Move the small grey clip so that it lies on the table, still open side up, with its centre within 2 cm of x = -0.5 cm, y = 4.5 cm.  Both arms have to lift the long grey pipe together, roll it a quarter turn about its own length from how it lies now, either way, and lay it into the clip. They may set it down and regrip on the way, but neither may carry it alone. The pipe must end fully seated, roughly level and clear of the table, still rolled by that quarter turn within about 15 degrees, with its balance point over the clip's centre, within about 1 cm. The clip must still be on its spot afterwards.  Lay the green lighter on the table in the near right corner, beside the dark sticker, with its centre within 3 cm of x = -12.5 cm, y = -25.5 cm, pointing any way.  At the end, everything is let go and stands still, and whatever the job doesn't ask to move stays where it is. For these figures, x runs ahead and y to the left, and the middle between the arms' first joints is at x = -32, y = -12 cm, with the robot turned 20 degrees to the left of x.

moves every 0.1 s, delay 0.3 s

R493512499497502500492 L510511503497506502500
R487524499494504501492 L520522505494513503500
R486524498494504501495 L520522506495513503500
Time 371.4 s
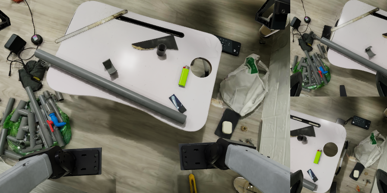C577 R567567304500588548600500500098 L429565300498588548600499507098

R486523498495506501490 L521523509495515505493
R486523499495508501491 L521523512496516506493
R488519498496507501495 L519520511497514505500
R487521498495508501491 L519523511496515505500
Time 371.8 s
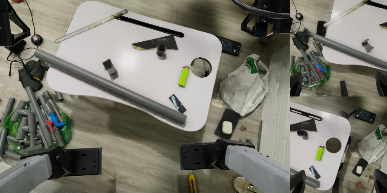C577 R563574304499591541600501500091 L435571299502591542600499497098

R486524499495509500491 L521524512496516506500
R488522499495507500495 L519520510497514505500
R487525499494508500490 L521523511496516505493
R487527500493509500490 L521524511495517505493
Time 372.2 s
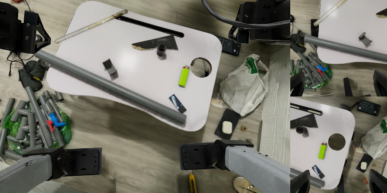C577 R558583303500594535600502495077 L442580301504594535598503480092

R488524500494507500495 L519521510496514505500
R487528499493508501491 L521524510495516505500
R486529499493508501491 L523526510495517505500
R487525499494507500494 L519521508496514504500
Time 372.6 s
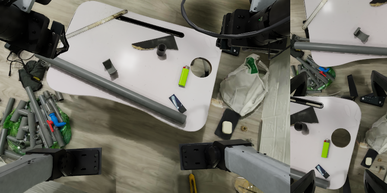C577 R554590302501596529599502490065 L449586303506596529594505466086

R486528499493507500500 L521526508495516505495
R486529499492508500500 L522527509495517505495
R489525498493507500500 L519523507496515505500
R488529498492507500500 L520528507494516505500
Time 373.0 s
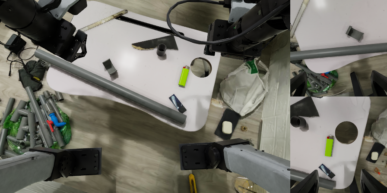C577 R549599302501598521599503485057 L456594305506598521587505451086

R487531497492508500500 L520530507494517505500
R489526497493506500500 L517525506495515504500
R489529497492506501500 L517528506494516504500
R490528497493507501500 L515527505495516504500
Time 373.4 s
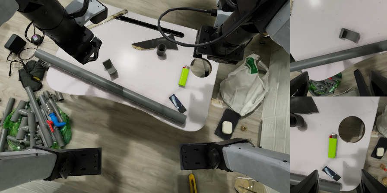C577 R544608302501599514598502479056 L464603307505599513577505436081

R489528496492506501500 L514527504494515504500
R491525495493505501500 L511525503496513503500
R494520497495504502500 L506521502497510503500
R496516496496503502500 L503518501498508502500
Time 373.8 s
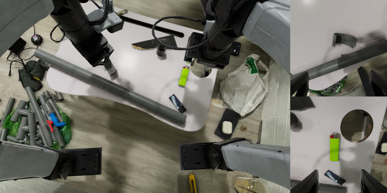C577 R542617302502600507596500473056 L469612308503600506566503425081

R497514496496502501500 L502517500498507502500
R498512496496502501500 L502516499497506502500
R498511495496502500500 L502514498498505502500
R498510495496501500500 L502513498498504502500
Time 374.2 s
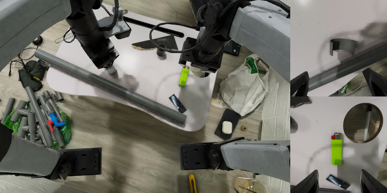C577 R540623302501600504596500470056 L471618309501600503559502419081

R499510494496501500500 L501513497497504502500
R499511494496501500500 L501513498497504502500
R499509493496501500500 L501510498497504502500
R499506494496501500500 L501507497498503501500
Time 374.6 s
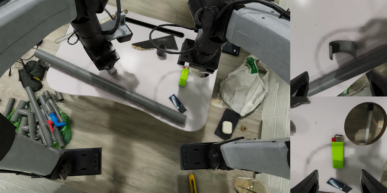C577 R540626302501600504595500470056 L471621310500600503556502418081

R499504494496501500500 L501505496498502501500
R499503493496501500500 L501504496
R499503493496501500500 L500503496498502501500
R499503493496501500500 L500503496498502501500
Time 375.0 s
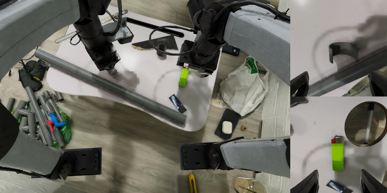C577 R540628303501600503595500469056 L471624310500600502555502416081

R499503493496500500500 L501503495498502501500
R499503493496500500500 L500503495498501501500
R499503493496500500500 L500503495
R499503493496500500500 L500503495
R499503493496500500500 L501502496
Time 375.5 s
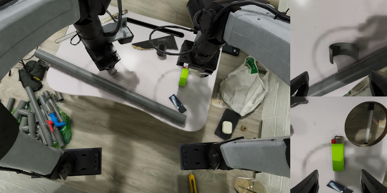C577 R540628303501600503595500469056 L471624310500600502554502416081

R499502493496500500500 L501502496
R500501494497500500500 L501502496
R500500495 L501502496
R500500495 L501502496
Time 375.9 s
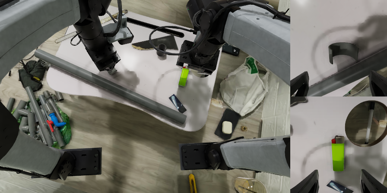C577 R540628302501600502595500469056 L471624310500600502554502416081

R500500495 L500502496
R500500495 L499502497
R500500496 L499502498
R500500495 L499502498
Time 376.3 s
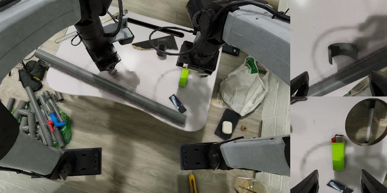C577 R539628302500600502595500469056 L472624310500600502554502416081

R501500496 L499502498
R501500496 L499502498
R500500497 L499502498
R500500497 L499501498
R501500497
R501500497
R500500497
R500512497 L503512498
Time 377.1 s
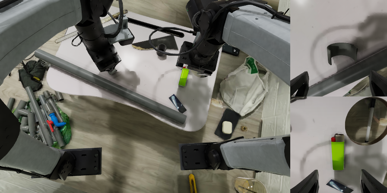C577 R539628302500600501595500469056 L472625310499600501554501416081

R499522497 L505522498
R498523498 L506523499
R497521503 L505521504
R497517507503500501500 L504516508503498499500
R497516507503500501500 L504515508504498499500
R498515506 L503514507503498499500
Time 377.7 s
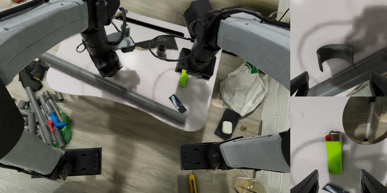C577 R540634299501600497595498469056 L472631307498600497552499415081

R498512506 L503512506503498499500
R498508506 L503507507503498499500
R498507506 L503506506503498499500
R499507505 L503507506
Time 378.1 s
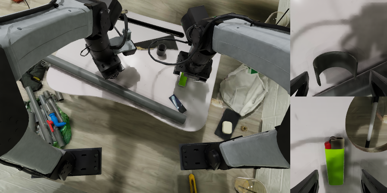C577 R539639299501600498595498469056 L473636307498600498553500415081

R499508504 L502508504
R499508503501500500495 L502508504501499499495
R499507503501500500495 L502506505502499499495
R499505503501500500492 L502504505502499499492
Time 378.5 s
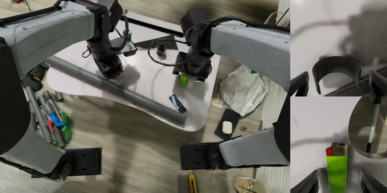C577 R539642300501600499595499469056 L473638308498600499553500415081

R499504502501500500492 L501502504502499499492
R500504502501500500492 L501501504502499499492
R501503501501500500492 L501500504501499499492
R500503501500500500492 L501500504501499499492
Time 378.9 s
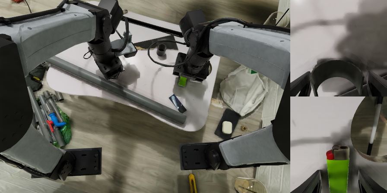C577 R539643301500600499595500469048 L473640308498600499553500415072

R500504501500500500492 L501500504501499499492
R501504501500500500492 L501499504501499499492
R501504501500500499492 L501499504502499499492
R501503500500500499492 L501499504502499499492
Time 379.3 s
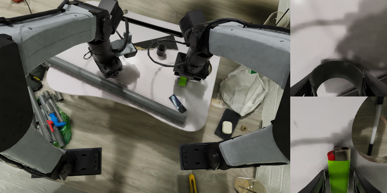C577 R539643301500600500595500469037 L473640308498600499553500415060

R501504500500500500492 L501499504501499499492
R500504500500500500492 L501499504501499499495
R500504500500500500492 L501499504501499499495
R501504500500500500492 L502499504502499499506
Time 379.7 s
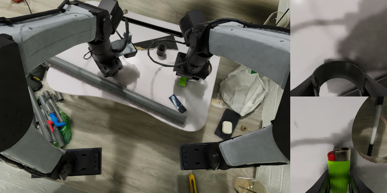C577 R539643301500600500595500469026 L473640308498600499553500415053

R501504500500500500495 L501499504
R501503500500500499506 L501499504
R501504500 L501499504
R501504500 L501499503
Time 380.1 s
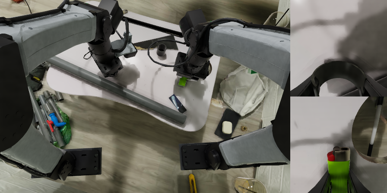C577 R539643301500600500595500469023 L473640308498600499553500415053

R500503500 L501499503
R500504500 L501499503
R500504500 L501499503
R500503500 L501499503
R500504500 L501499503
R500504500 L501499503
R500503500 L501499502
R500504500 L501499502
R500504500 L501499502
R500504500 L501499503
R500504500 L501499503
R500485500500501500500 L501482502501504500500
R500466500 L501465501501508500500
R503451491500503500500 L504454505501516499500
R505441486502505500500 L507446508502522499500
R510454471502506500500 L513455511502525499500
R514473460499507500500 L516468510500525500500
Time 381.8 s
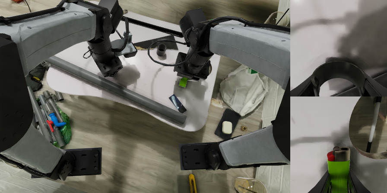C577 R539640300501600498595499468023 L473638308498600498551500414053

R514489459498506499500 L515479508499522500500
R515497456497506499500 L516491510498521501500
R515497458499506499500 L517501511497522502500
R514495464500506500500 L516503511497520501500
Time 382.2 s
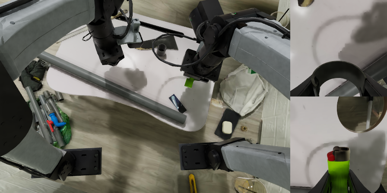C577 R541628293500600502593501464023 L478626313500600503532503405053

R513500465501506500500 L515509510498521501500
R514508465500507500500 L512514509498522501500
R512511469500506500500 L509514508499519500500
R508519482500506500500 L507519507500519500500
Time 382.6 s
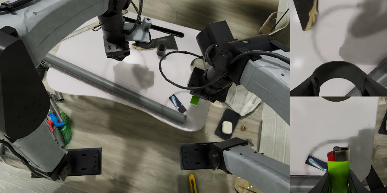C577 R544628280500600500592500460023 L483627317500600502514502401053

R504524494502505500500 L505519507501518499500
R502529500502505500500 L504521505501518499500
R501522505504504501500 L503520502500514500500
R500516511505503501500 L502519501500510500500
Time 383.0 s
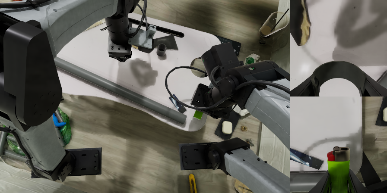C577 R547633269501600497590498456023 L485632319499600500497500400053

R499513512506502501500 L502517502500507500500
R500512510505502501500 L502515502500504500500
R500511508504502501500 L502515501500503500500
R500507508503502501500 L501511500
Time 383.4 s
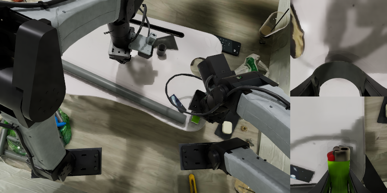C577 R548641268501600496589498454023 L486638319500600500486500401053

R500506508503502500500 L501507500
R501502506503501500500 L500503498
R500498507503501500500 L500500498
R500497507503501500514 L500500499499502500517
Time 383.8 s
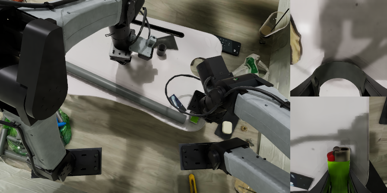C577 R548643268501600497589498454024 L486640319500600501484501401053

R500496508503501501500 L500500499499502500517
R500494508503502501506 L499500500499502500527
R500492507503501500500 L498500499499502500517
R500492507503501500500 L498500499499502500508
R500492507503501500500 L498500499
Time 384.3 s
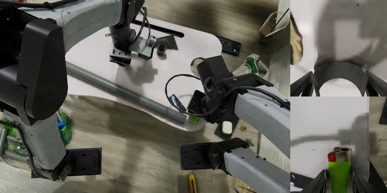C577 R548643268501600497588498453036 L486640320500600501484501401073

R501492507503501500500
R501492508503501500500
R500492508503501500500
R500492508503501500500
R500492508503501500500
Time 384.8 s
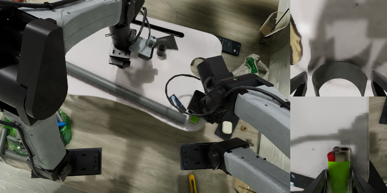C577 R548643268501600497588498453034 L486640320500600501484501401085

R501492507503501500500
R501492507503501500500
R500492507503501500500
R500492508503501500500
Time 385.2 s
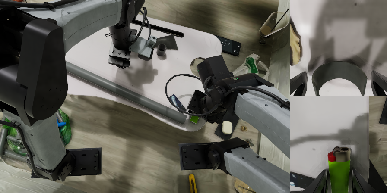C577 R548643268501600497588498453034 L486640320500600501482501402085

R500492508503501500500
R500493508503501500500
R501493507503501500500
R501493507503501500500
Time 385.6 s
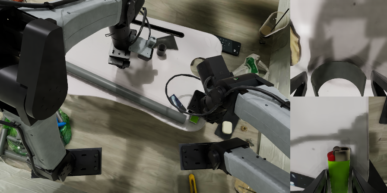C577 R548643268501600497588498453034 L486640319500600501482501402085

R500493507503501500500
R500493507503501500500
R500493507503501500500
R501493507503501500500
R501493507503501500500
R501494507503500500500
R501494505
R501495505
R501495505
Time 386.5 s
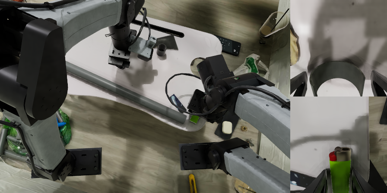C577 R548642269500600498588499453034 L486640319500600500482500402085

R501495505
R501495505
R500475505 L500489501
R499454505502498501500 L500479501
R497453506501491503500 L500470501
R497465500498484505500 L500464500
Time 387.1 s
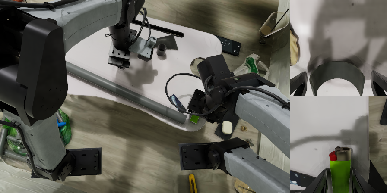C577 R548642269500600498588499453034 L486640319500600500482500402085

R495483490493478506504 L496461498499501501500
R492488490493474507500 L492459497498503503500
R487489495495472508506 L483463495496504504500
R484490500497472509500 L473471492494505506500
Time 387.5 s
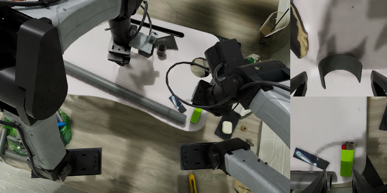C577 R546629272497600502591503460035 L486635320500600499482499402085

R483493500497472509500 L463482489493505508495
R482495501497472510500 L460489489493506509495
R480495501497471510505 L460492491493507510494
R480495502498471510505 L461493492494508510500
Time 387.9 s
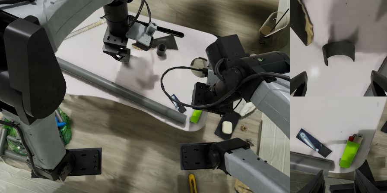C577 R544627271491599495598508482040 L483626320498600496479495402084

R479495502498471511506 L461494493494509510500
R480495501498472511500 L460496493494509510500
R479496501498472511500 L460497492493509510495
R479496500498472511500 L459499491492508510495
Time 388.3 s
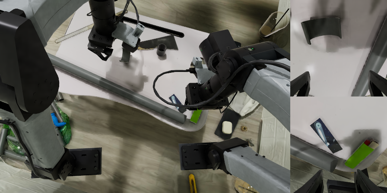C577 R539627271486598487599515507045 L473625318491599489476487404078

R479496500498471511505 L459500490491508510495
R480495500497472512505 L459501489491509511500
R480495500497472512506 L459503488490509511500
R480495500497472512500 L459504487489509511500
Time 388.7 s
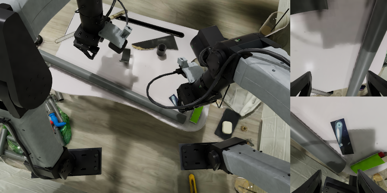C577 R534627272482596480592524532049 L462624318484598485472481406073

R479495498497472512505 L459505487488509511495
R480495498496472512500 L458504486488509511495
R485495497497479509500 L469503487490507509500
R487495497497481508500 L471502487490507509500
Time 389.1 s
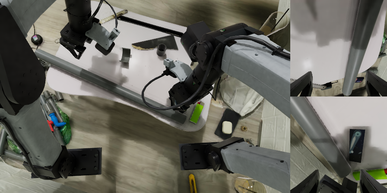C577 R529627273479594473578532553055 L452624318477595481468474409070

R488495496497482508500 L473502488491507509500
R487495496496483508500 L473502487490507509500
R490496496496487507500 L477502488491505507500
R491495495496489506505 L479501489492505507495
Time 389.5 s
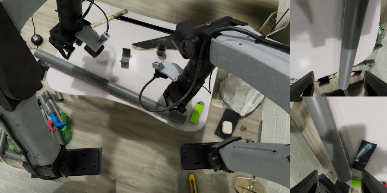C577 R525627273480592467563538568057 L444625317470593478465468412067

R492495495497490505505 L481501489492504506495
R491495496497490505500 L481501488492504506500
R492495496496490505500 L481501488492504506500
R492495496496491505500 L482502488492504506500
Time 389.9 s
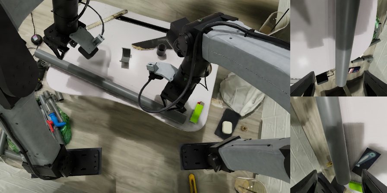C577 R523627273480591464554541574059 L440625317467591476464464414065

R492495496496491505500 L482502488492504506500
R493495495496492505500 L484501488492504506500
R494496495496494504500 L487501489493503505500
R496496495496496503500 L489501490493503505500
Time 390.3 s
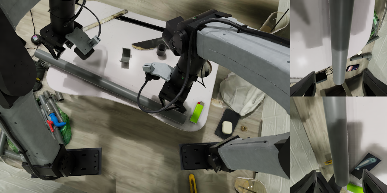C577 R521627274481590462546543578062 L437625316464590475463462415062

R496496494497497503500 L491501490494503504500
R496495495497498502500 L491501489494502504500
R496495495497498502500 L492500490494502504500
R497495495497499502500 L492500490494502504500
